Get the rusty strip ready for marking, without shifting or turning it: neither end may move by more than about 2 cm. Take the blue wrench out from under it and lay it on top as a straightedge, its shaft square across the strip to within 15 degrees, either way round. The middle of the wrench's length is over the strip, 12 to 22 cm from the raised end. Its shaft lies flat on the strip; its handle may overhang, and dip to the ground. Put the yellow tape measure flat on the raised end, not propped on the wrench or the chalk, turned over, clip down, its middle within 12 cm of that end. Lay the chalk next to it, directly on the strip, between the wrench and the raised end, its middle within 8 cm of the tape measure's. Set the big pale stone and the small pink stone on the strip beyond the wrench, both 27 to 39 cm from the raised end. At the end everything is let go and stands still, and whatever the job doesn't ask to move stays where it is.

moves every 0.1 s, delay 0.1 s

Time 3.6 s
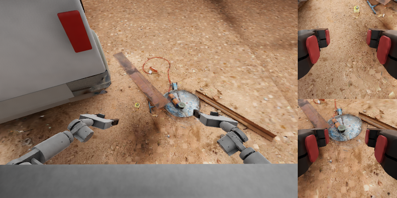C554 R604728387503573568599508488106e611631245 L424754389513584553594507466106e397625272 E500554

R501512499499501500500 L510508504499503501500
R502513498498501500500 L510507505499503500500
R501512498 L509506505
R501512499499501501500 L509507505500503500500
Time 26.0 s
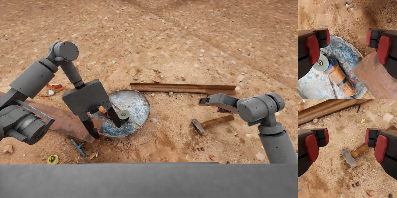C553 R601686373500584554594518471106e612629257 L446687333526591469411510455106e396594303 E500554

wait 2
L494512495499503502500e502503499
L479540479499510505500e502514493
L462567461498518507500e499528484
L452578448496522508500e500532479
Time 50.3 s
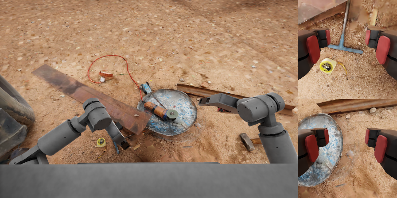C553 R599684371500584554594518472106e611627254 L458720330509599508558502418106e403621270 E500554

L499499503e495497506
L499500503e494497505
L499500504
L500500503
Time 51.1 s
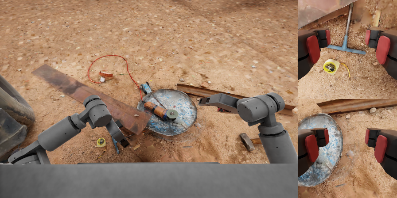C553 R599684371500584554594518472106e611627254 L458719332509599508557502418106e403620273 E500554

hold
L500503500500501500500
L499506500500503500500
L498507500500503500500
L498506500500503500500
L498505500500503500500
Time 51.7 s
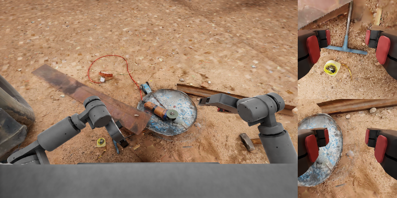C553 R599684371500584554594518472106e611627254 L457722332509599508554502416106e402620273 E500554

L499505500
L499504500500502500500
L499504500500503500500
L499504500
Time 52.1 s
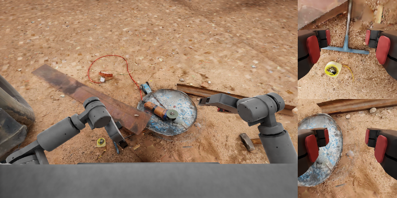C553 R599684371500584554594518472106e611627254 L457723332509599507551502414106e401620273 E500554

L499504500500502500500
L499504500
L499504500500502500500
L499504500
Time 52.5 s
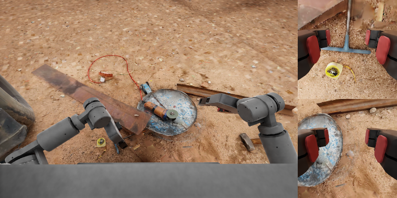C553 R599684371500584554594518472106e611627254 L456725332510599507548502412106e400620273 E500554

L499504500500502500500
L499503501500503500500
L499504500
L499503500
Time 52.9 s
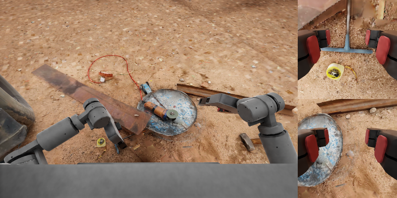C553 R599684371500584554594518472106e611627254 L456726332510599507546502411106e400620273 E500554

hold
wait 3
L500504499499501500460
L500507499499502500460
L500506500500501500460
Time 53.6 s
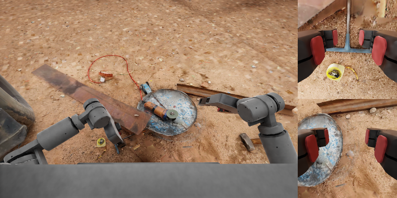C553 R599684371500584554594518472106e611627254 L455728332509599506545501411061e399619273 E500554

L500505500500500500466
L500504500
L500504500500500500491
L500504500500500500484
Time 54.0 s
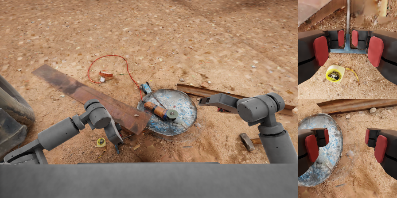C553 R599684371500584554594518472106e611627254 L455729332510599506544501410025e400619273 E500554

L499503500500500500491
L500503500500500500506
L500503500500500500507
L500503500
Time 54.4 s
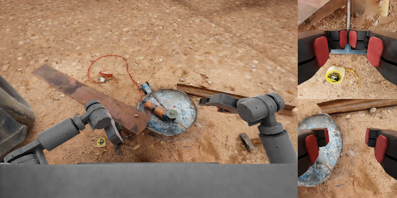C553 R599684371500584554594518472106e611627254 L455731333510599506544501410009e400619273 E500554

L501502500
L500502501
L500502501
L501502500500500500505
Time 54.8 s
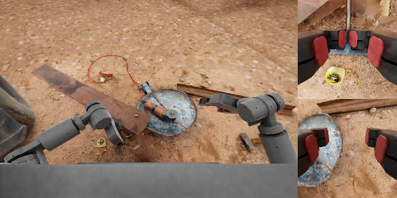C553 R599684371500584554594518472106e611627254 L455732333510599506544501410008e400619273 E500554

L500503500
L500504500500500500496
L500504500
L500503500
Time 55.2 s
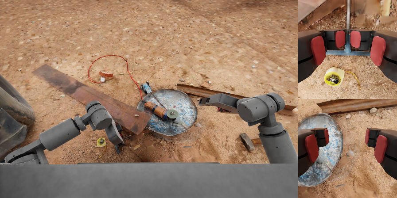C553 R599684371500584554594518472106e611627254 L455733332510599505544501410002e400620273 E500554

L500502500
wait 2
L500496501
L500492501
L499495496500508500498
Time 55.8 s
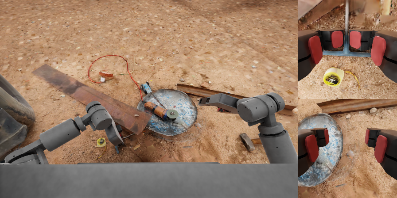C553 R599684371500584554594518472106e611627254 L455733332510599505544501410002e400620273 E500554

L499499492500516500498
L499500491500518501498
L499500491500518500498
L499500491500518500498
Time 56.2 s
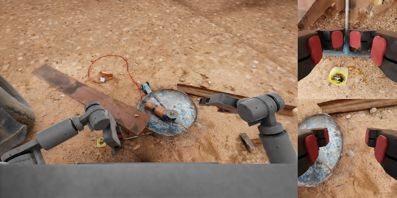C553 R599684371500584554594518472106e611627254 L455732329510599503523501403002e397619274 E500554

L499500491500518500498e499501499
L499494495498510498498e500501499
L500488499497502497498
L501486500497499497498
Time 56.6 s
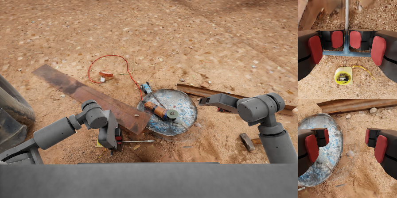C553 R599684371500584554594518472106e611627254 L455729326513599499504499400002e395618275 E500554

L500486500497500497498
L499486499497500497498
L500486500496500496498
L500487500496500496498
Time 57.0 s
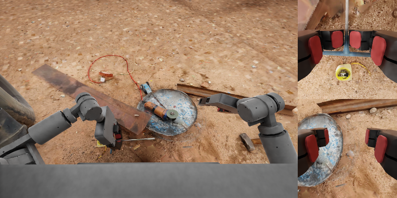C553 R599684371500584554594518472106e611627254 L455723326519598494504493400002e393616277 E500554

L500486500497500497498
L500491500
L500491500498499497498
L500488499496499496498
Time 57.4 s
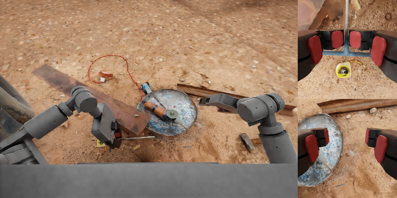C553 R599684371500584554594518472106e611627254 L455719326522597491504490401002e392614280 E500554

L500486500496500496498
L501486500497500496498
L501486500496499496498
L500486500496499496498
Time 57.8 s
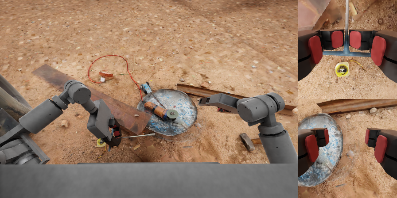C553 R599684371500584554594518472106e611627254 L456712326529595486504484401002e390611282 E500554

L500486499496500496498
L500492500498500498498
L501498500
hold
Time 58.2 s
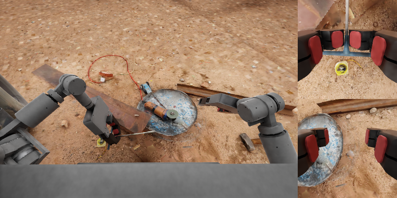C553 R599684371500584554594518472106e611627254 L455708327532593483504481402002e389609284 E500554

hold
hold
hold
hold
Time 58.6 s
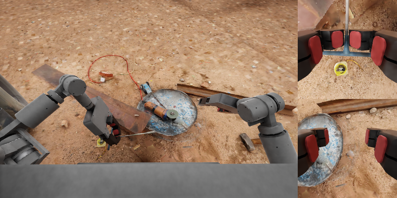C553 R599684371500584554594518472106e611627254 L455709326532593483504481402002e389609284 E500554

L500500504500498500498e501500500
L501501513501492501498e505501500
L503501525502485503498e510503499
L503501535502479503498e515504499
L503500541502474503498e517505497
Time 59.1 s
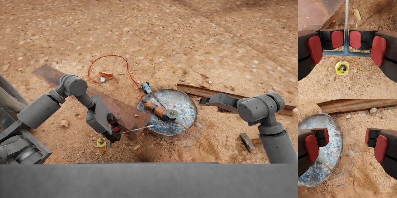C553 R599684371500584554594518472106e611627254 L456709336531594491524483405002e393610283 E500554

L502499545503471503498e519505497
L500497545503470502498e519505495
L498496542502470501498e519505495
L497496537502472500498e518504495
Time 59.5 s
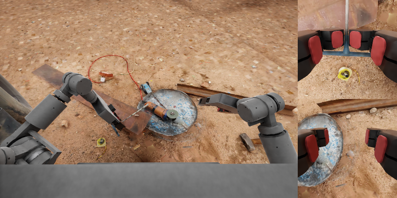C553 R599684371500584554594518472106e611627254 L456708354528596508564487425002e400612282 E500554

L496496530502476500498e515504495
L496496523502482500498e511503496
L497498513501490499498e506502497
L499500505500496499498e502501498
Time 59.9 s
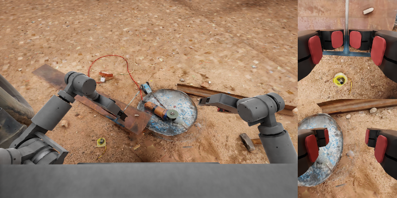C553 R599684371500584554594518472106e611627254 L454707364525595517582488444002e405613281 E500554

hold
hold
hold
hold
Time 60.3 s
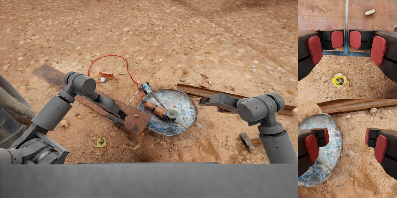C553 R599684371500584554594518472106e611627254 L454707364525595517583488445002e406613281 E500554

L499506501
L500512501
L500514501
L500514501501500501498
L500514501e490500502
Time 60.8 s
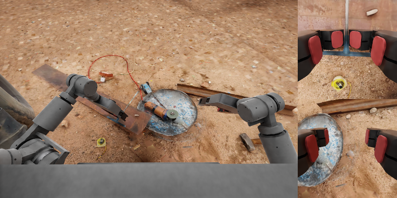C553 R599684371500584554594518472106e611627254 L454712365525595518583489446002e405613281 E500554

L499515501e488498504
L499515502
L500513502
L501511501
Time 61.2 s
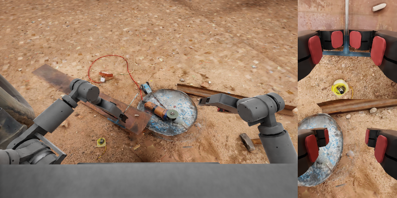C553 R599684371500584554594518472106e611627254 L453718365524595518584489446002e403613281 E500554

L502510501
L501504501500500500514
L500499500500500500506e493498504
L500496500500501500537e491498504
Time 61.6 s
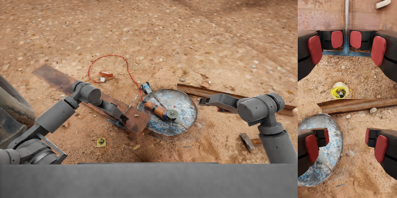C553 R599684371500584554594518472106e611627254 L454720366524595518583489446003e403613281 E500554

L498495499500501500537
L498491499500500500540
L497488498500500500540
L497487498500500500540
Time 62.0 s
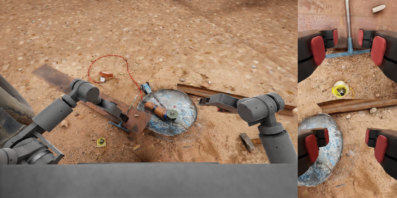C553 R599684371500584554594518472106e611627254 L454716366525595519583489445073e401612282 E500554

L497487499500500500528
L497488499500500500507
L497487498
L498487498e493496504
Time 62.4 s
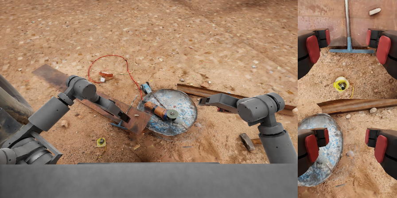C553 R599684371500584554594518472106e611627254 L453710366525595519583489445106e399612282 E500554

L497487499e493496505
L498493499
hold
hold
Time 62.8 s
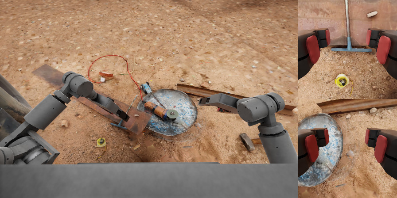C553 R599684371500584554594518472106e611627254 L452706366525595519583489445106e397612283 E500554

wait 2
L497501498500502501500e500499501
L492504490500507504500e497501499
L484508480500514506500e493503497
L478510471499520508500e489504495
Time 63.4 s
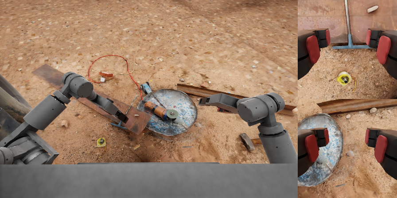C553 R599684370500584554594518472106e611627254 L450707363523596517579492439106e396612282 E500554

L473512464499524510500e486504494
L470512460498528510500e485505492
L468511458497530510500e485505492
L468511457497529510500e484505491
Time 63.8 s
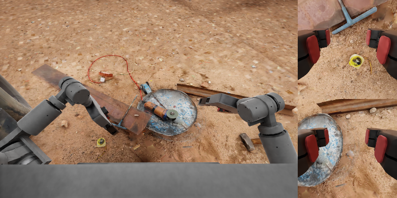C553 R599684371500584554594518472106e611627254 L436712345512599507545500411106e389614279 E500554

L470509459496527509500e485504491
L474507464496523507500e488503493
L480504472496517505500e490503494
L488502484498510503500e495502497
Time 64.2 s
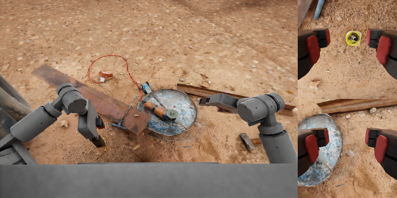C553 R599684371500584554594518472106e611627254 L425715330502600498513498401106e385615276 E500554

L496501494499504501500e497501498
hold
hold
hold
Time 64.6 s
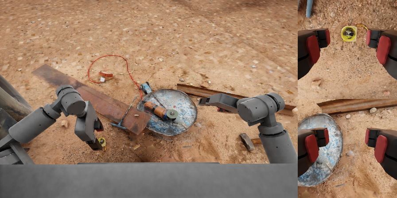C553 R599684371500584554594518472106e611627254 L424715328501600497509497400106e384615275 E500554

hold
L499507500
L498513499
L498514500
L498514499
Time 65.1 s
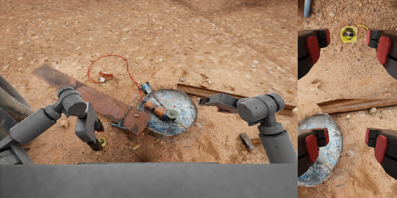C553 R599684371500584554594518472106e611627254 L424719328502600497509497400106e384616274 E500554

L499514500
L498514499
L498514500
L499514500
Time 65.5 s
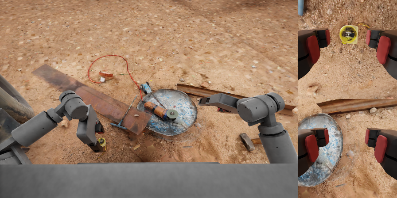C553 R599684371500584554594518472106e611627254 L423725327502600497509497400106e383617273 E500554

L500510500500500499464
L500506500500500499464
L500504500500500500480
L500504500500500500484
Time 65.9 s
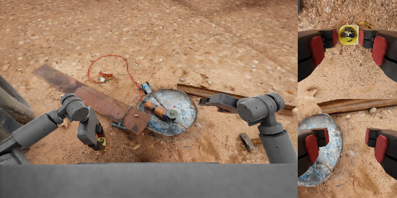C553 R599684371500584554594518472106e611627254 L423728328502600497509497400056e383617272 E500554

L500504500500500500490
L500503500501500500484
L500502500501500500483
L501502500500500500491
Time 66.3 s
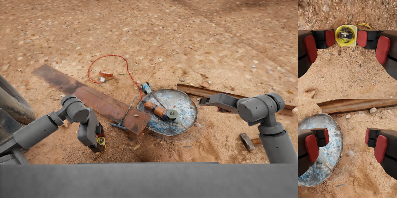C553 R599684371500584554594518472106e611627254 L423730326502600497509497400029e383618272 E500554

L500502501500500500482
L500502501500500500484
L500502500500500500485
L500501500500500500485
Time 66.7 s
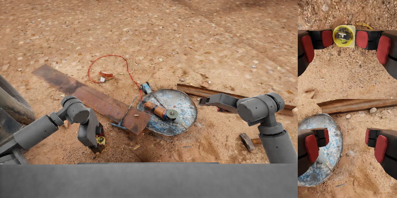C553 R599684371500584554594518472106e611627254 L423730327502600497509497400026e383618271 E500554

L501496500
L500492500
L500489500
L500487500
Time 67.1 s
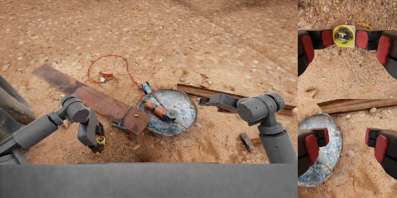C553 R599684371500584554594518472106e611627254 L423727327502600497509497400026e383618272 E500554

L500487500
L500487500
L500486500
L499486501
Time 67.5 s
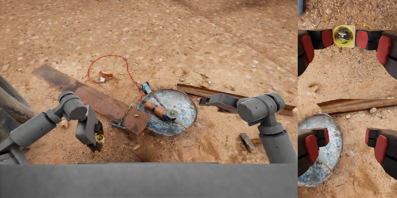C553 R599684371500584554594518472106e611627254 L423721327502600497508497400025e382617273 E500554

L500487500
L500487500
L500491500
L500497500
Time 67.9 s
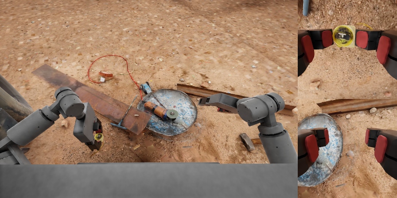C553 R599684371500584554594518472106e611627254 L423716327502600497508497400025e382616274 E500554

hold
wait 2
R501501500500501501500e500500500
R502501503502504503500e502502495
R505502507505507504500e505503487
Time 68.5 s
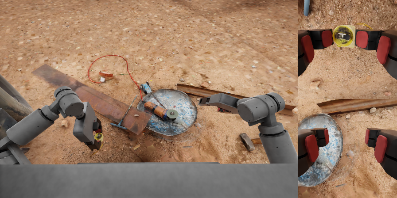C553 R599684371500584554594519471106e611627253 L423716327502600497509497400025e382616274 E500554

R508503509507510506500e508504480
R509503510508512508500e510505475
R508501510510513510500e512504470
R506499508511513512500e513503464
